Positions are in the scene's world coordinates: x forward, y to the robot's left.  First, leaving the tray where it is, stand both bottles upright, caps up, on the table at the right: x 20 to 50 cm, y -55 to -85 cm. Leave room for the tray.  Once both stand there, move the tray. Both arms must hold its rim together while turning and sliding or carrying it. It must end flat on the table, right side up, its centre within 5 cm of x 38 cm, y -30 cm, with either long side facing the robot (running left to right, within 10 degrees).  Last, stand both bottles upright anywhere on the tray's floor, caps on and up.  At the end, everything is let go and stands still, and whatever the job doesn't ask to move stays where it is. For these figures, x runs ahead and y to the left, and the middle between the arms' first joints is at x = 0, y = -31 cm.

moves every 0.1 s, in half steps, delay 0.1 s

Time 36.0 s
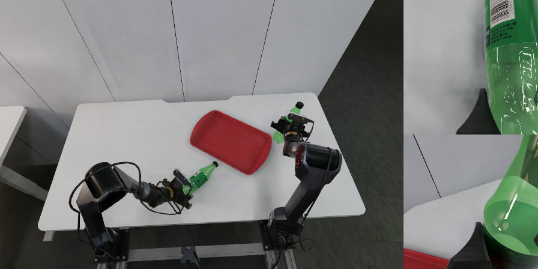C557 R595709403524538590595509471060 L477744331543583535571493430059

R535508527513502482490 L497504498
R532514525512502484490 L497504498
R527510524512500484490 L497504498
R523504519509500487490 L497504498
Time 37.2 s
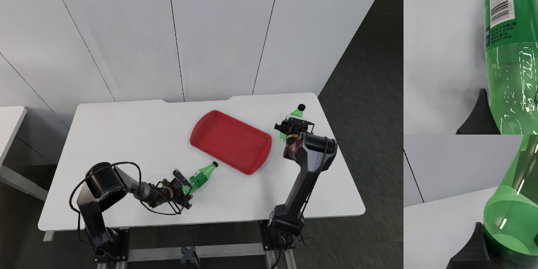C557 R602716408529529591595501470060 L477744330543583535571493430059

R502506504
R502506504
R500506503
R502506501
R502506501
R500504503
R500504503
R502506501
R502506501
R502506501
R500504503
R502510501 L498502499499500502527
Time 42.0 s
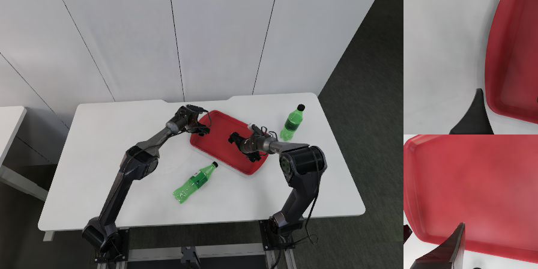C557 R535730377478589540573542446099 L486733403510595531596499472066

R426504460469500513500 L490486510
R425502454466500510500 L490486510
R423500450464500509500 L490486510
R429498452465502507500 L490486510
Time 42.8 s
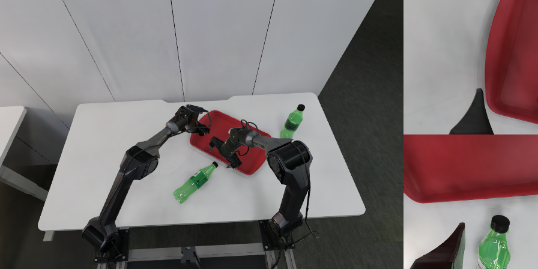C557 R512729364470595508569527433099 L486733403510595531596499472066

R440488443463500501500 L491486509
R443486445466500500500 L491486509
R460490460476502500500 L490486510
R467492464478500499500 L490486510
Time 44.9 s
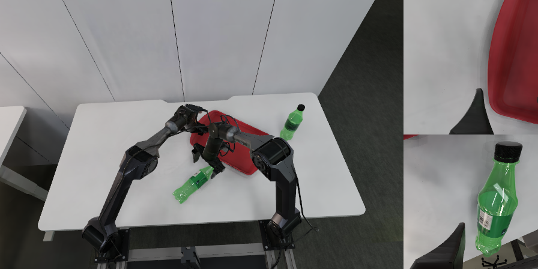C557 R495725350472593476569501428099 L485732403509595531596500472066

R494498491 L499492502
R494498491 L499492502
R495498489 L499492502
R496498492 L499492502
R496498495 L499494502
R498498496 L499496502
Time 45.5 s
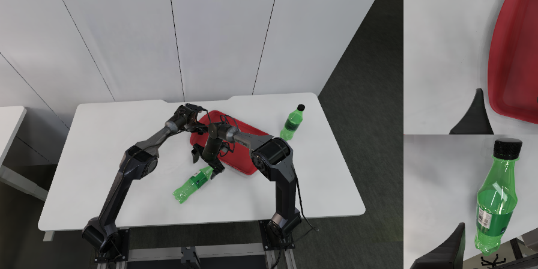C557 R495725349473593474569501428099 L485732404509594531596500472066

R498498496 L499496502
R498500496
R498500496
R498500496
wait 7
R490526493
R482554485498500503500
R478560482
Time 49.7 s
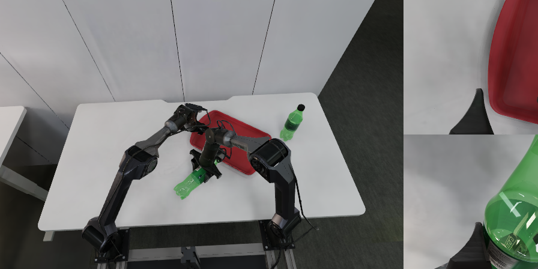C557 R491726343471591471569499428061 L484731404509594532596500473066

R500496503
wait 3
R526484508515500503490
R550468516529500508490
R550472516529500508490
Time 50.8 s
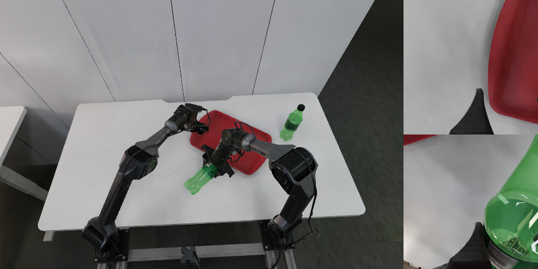C557 R503718346465593491568519429061 L484731404509594532596500473066

R560476523540500506490
R546482518531500505490
R551482521535500503490
R559478524542500500490
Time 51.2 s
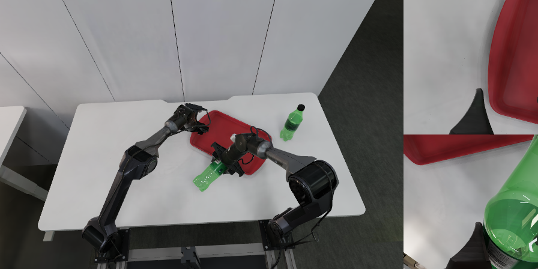C557 R512714348462592508567534433061 L484731404509594532596500473066

R574474527550500499490
R577472530553502498490
R579472531553502494490
R579472531553504491490
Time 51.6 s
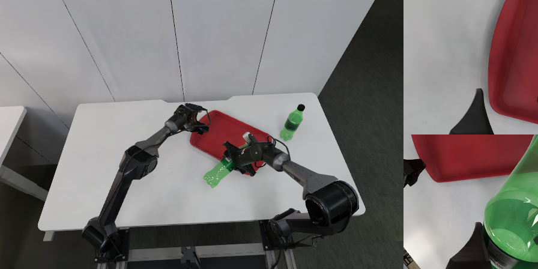C557 R524709351462587531566549443061 L484731404509594532596500473066

R582474533551504487490
R582476533550506484490
R585478533548506480490
R585476533546508476490
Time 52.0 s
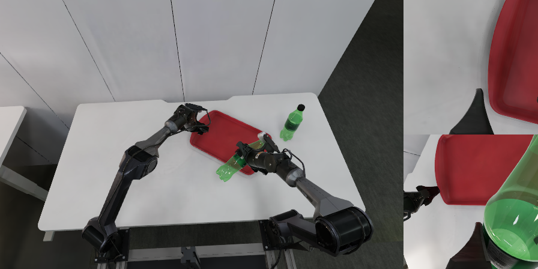C557 R537705355469578554567559455061 L484731404509594532596500473066

R559482524533504481490
R559484524531506480490
R569484527533508474490
R559486524527508480490
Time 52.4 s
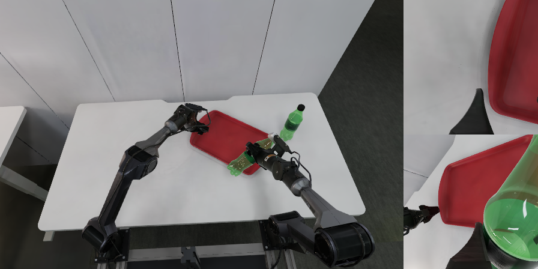C557 R548703359479570569571559462061 L484731404509594532596500473066

R563486525526508474490
R572486526526508470490
R563488522524506473490
R565488522521506471490
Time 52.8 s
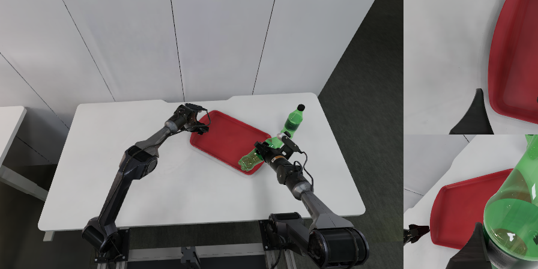C557 R561702362493561579577553465061 L484731404509594532596500473066

R573492525519508467490
R567496523515508469490
R570500522513508468490
R579504524509510467490
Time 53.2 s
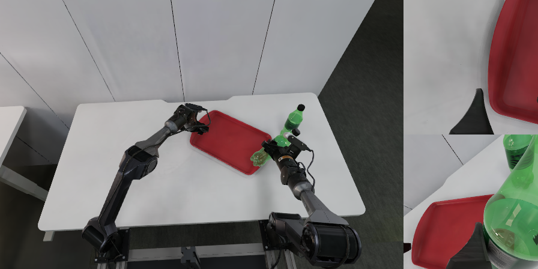C557 R570701365504556583583544466061 L484731404509594532596500473066

R573504522509510470490
R574506523507508466490
R580508525505508465490
R577508523503508465490
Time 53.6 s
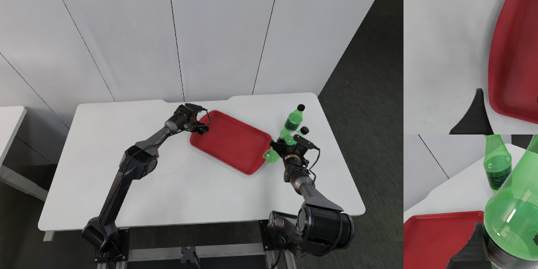C557 R583702368518551584587532462061 L484731404509594532596500473066

R579508524503506465490
R582508529502506462490
R582508529504506463490
R568516526503502468490
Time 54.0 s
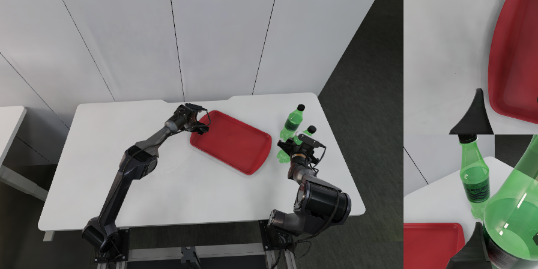C557 R597707371532548582589514457061 L484731404509594532596500473066

R554522521504502473490
R539522518502500480490
R531518515503500482490
R525512513503500485490
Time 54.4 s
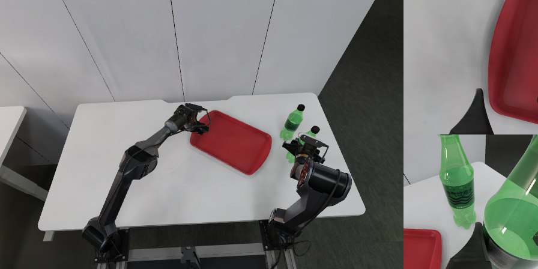C557 R604711373538546581589505455061 L484731404509594532596500473066

R516510512504498488490
R510510510504498491490
R506510509505498493490
R505512506503498495490
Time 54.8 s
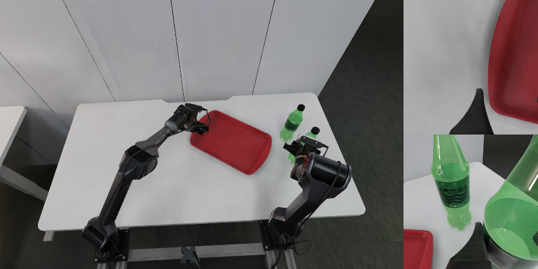C557 R606714374539544581589502455061 L484731404509594532596500473066

R504512505503500495490
R502512504
R500508503
hold
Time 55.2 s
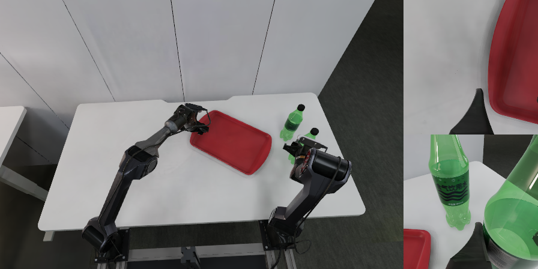C557 R607716375539543581590502456061 L484731404509594532596500473066

hold
hold
hold
hold
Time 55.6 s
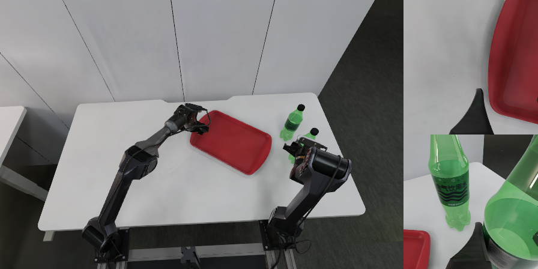C557 R607717375540543581590501456061 L484731404509594532596500473066

hold
hold
hold
hold
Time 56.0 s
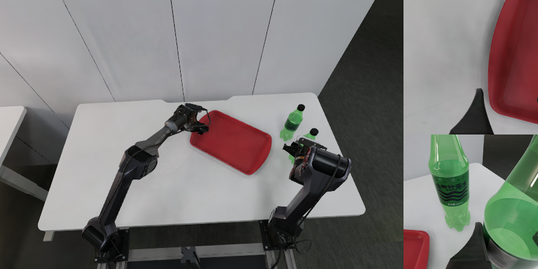C557 R607717375540542581590501456061 L484731404509594532596500473066

R500500500500500500528
R500500500500500500528
R500500500500500500523
R500502500500500500505
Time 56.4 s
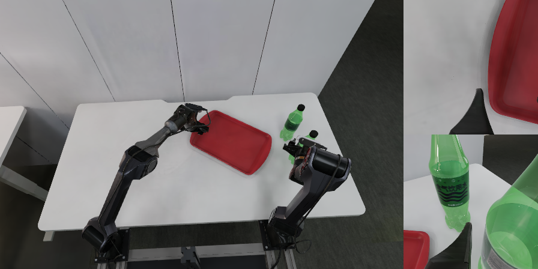C557 R607716375540541582590501456086 L484731404509594532596500473066

hold
hold
hold
R488488475499500502511
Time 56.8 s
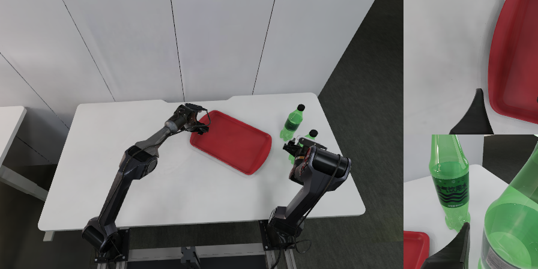C557 R607716375540541582590501456088 L484731404509594532596500473066

R475472453499498502511
R463460437498498503505
R457458436495498507500
R459470447494498508500
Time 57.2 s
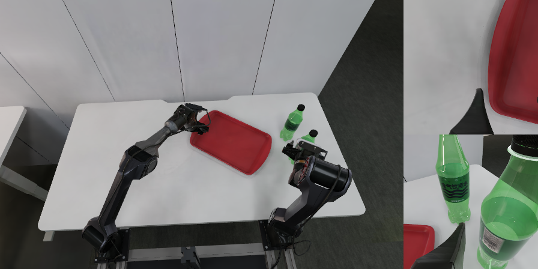C557 R603711368540542582590501456098 L484731404509594532596500473066

R451494465487494518500
R438512481480490528500
R433526494474488533468
R434530503473488535468
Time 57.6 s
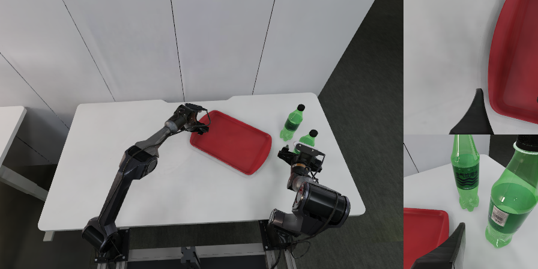C557 R594711362532552580591506460092 L484731404509594532596500473066

R439530511471490531482
R441528515468490529500
R445528515464488523500
R449534513461494524500
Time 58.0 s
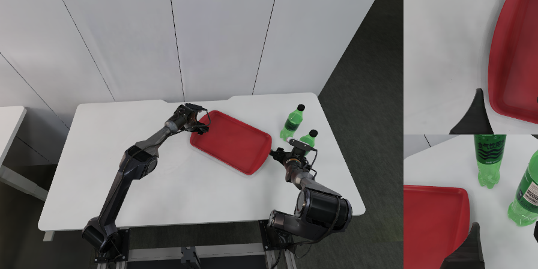C557 R584715363517568571592515464067 L484731404509594532596500473066

R454538514458496522500
R457538516456498518500
R462536520455502512500
R468534521453502508500
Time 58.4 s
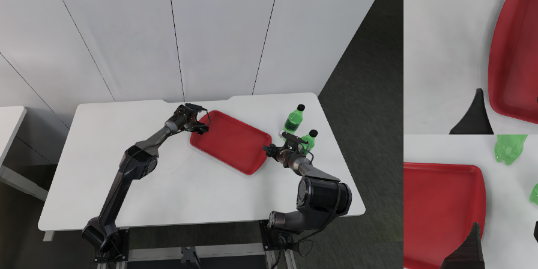C557 R576721367505584554591518463067 L484731404509594532596500473066

R476530524456504503500
R482526522460504501500
R486522517466506500500
R492518514472506498500
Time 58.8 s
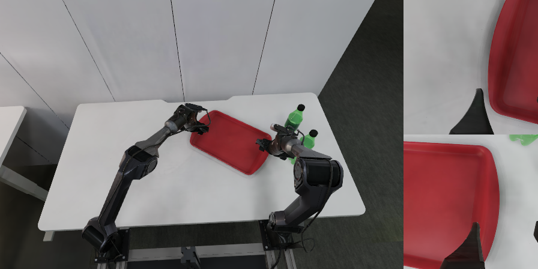C557 R570727372503595531590511458067 L484731404509594532596500473066

R496512512478506497500
R500508510482504495500
R503506510483504496500
R503506510483504496500
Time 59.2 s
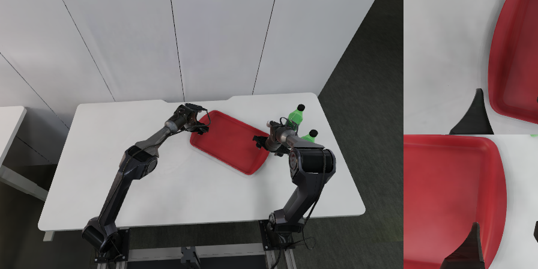C557 R569729374504597522589507456067 L484731404509594532596500473066

R501506508483504496500
R503504507486504495500
R503502502491504496500
R506498499495502497500
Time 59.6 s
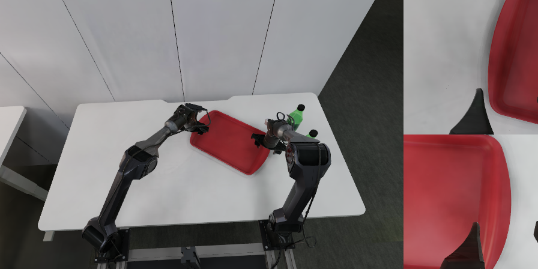C557 R568730376505599516589503454067 L484731404509594532596500473066

R507496497
R507496497
R507496497
R507496497
R507496497
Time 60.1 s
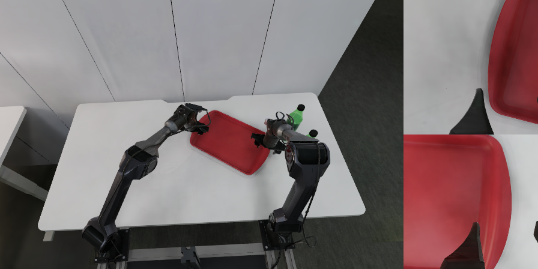C557 R568731377505599515589502454067 L484731404509594532596500473066

R504496498
hold
hold
hold
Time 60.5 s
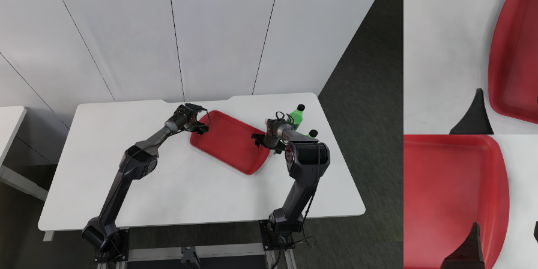C557 R569730376506599514588501453067 L484731404509594532596500473066

hold
R504520505 L501522506
R503536510 L501538508
R503544510 L502546511
R504542508 L502550511
R504536505 L502544511
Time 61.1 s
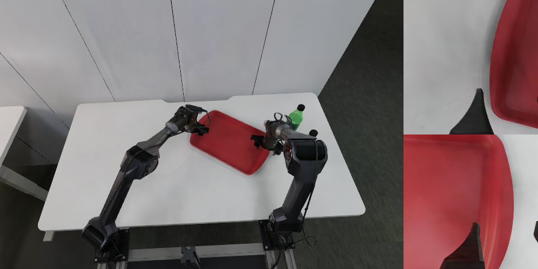C557 R569735377506599513589501454067 L484735404509595531596500473066

R503532502 L503534510
R503528500 L503528510
R504526498 L503526510
R504524498 L503526507
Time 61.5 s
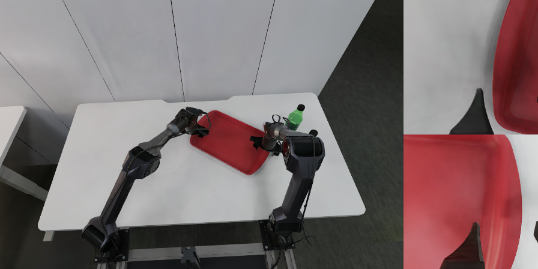C557 R569739378506599514589501454067 L485740405509595531596500473066

R502524497 L503526507
R503524495 L503526507
R503518495500502500495 L501522506501498498495
R503514495500502500495 L501516506501498498495
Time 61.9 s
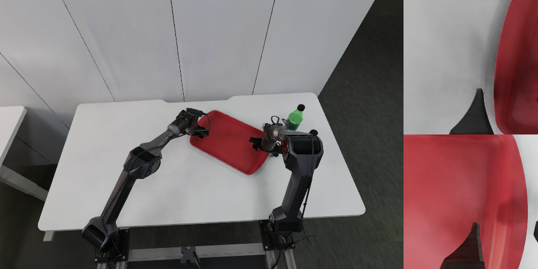C557 R569742378506599514589501454066 L485742406509595531596500473065

R503510495500500500491 L499512504501498498491
R503508495499500502491 L499512502500498500491
R503508495499500502491 L499512502500498500491
R503508495499500502491 L499512502500498500491
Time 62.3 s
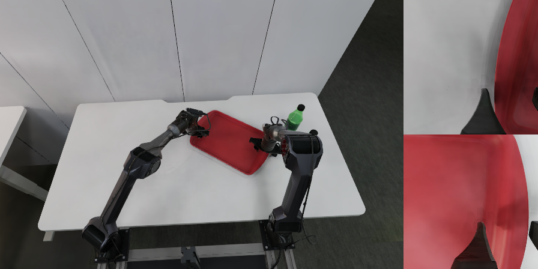C557 R569742379507599514589501454054 L485743406509594532596500473053

R503506495499502502491 L500512500500500500491
R503506495499502502491 L500512500500500500491
R503506495499502502491 L500510500500500500491
R502506497499502502491 L500510500500500500491
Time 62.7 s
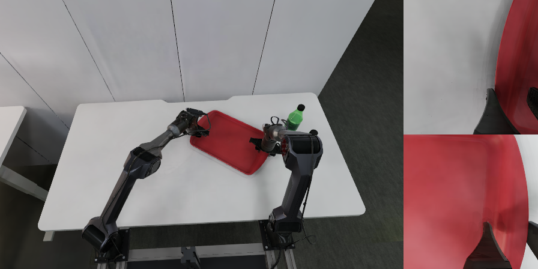C557 R569743378507599514589501454041 L485743406510594532596500473039

R502506497499502502491 L500512500500500500491
R501506496499502502491 L500510500500500500491
R501506496500502500491 L501510498500500500491
R500506497500500500491 L503510495498500499491
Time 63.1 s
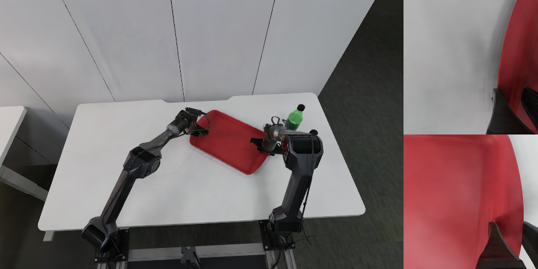C557 R570743378507599514588500453028 L484743408509594533596500473025

R497506498499500502491 L507510493498500499491
R497506498499500502495 L511510491498500499491
R498506496499500502495 L512510489498502499492
R498506496499500502495 L515510489498502499494
